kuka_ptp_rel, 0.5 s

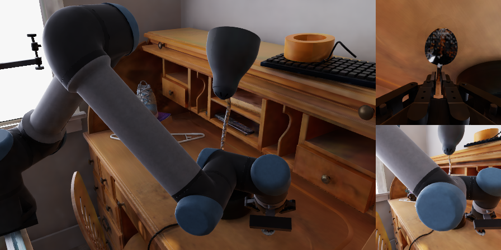R joints -234 -48 92 -132 -52 78, 616 -368 59, 48 38 -79, -71 70 -9, 8. Camera 68 -836 622, 48 78 -41, 85 -52 0

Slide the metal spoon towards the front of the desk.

PTP_REL {A1 -6.32, A2 -3.49, A3 16.49, A4 -19.28, A5 0.35, A6 17.61}
GRIP(0.1)
